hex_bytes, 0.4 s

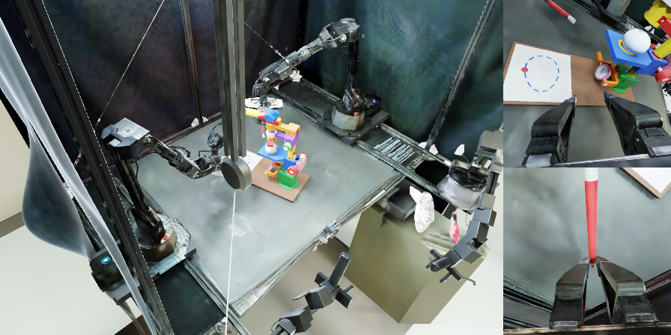R 42 939 1204, -2 100 3, -100 -2 2, 7. L -44 916 924, 65 47 60, 76 -42 -50, 38. Camera 1017, 0 71 71, 100 0 0

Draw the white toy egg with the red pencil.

6736F79028105EC81EFFF8008008008008008005EA
